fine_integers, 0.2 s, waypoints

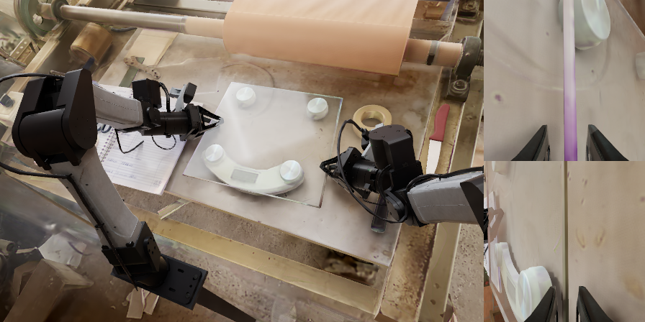R 327 36 30, 28 81 -52, 2 -55 -84, 16. L 391 345 24, 57 -60 -56, 2 -67 74, 26. Camera -34 -70 695, 41 38 -83, 36 -90 -23
32658,3596,3043,-21280,1465,-3215,1576,39123,34474,2356,22258,3365,6827,2604

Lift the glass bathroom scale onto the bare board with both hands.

32536,3349,332,-21425,1664,-3335,0,39963,33967,-267,22073,3137,7086,0
